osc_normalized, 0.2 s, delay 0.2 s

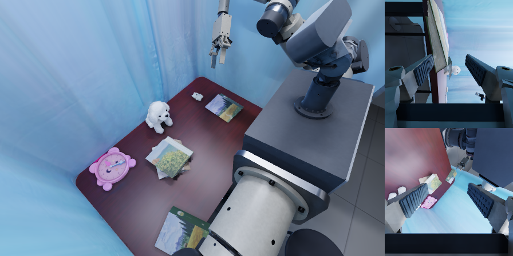R 377 -176 402, -41 66 -63, -65 27 71, 68. L -17 324 42, 99 10 -1, 1 2 100, 58. Camera 76 353 821, 35 -43 -83, -77 -64 0

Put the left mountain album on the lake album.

[0.000, 0.000, 0.000, 0.000, 0.000, 0.000, -0.83, 0.002, 0.000, -0.037, 0.000, 0.000, 0.000, -0.56]
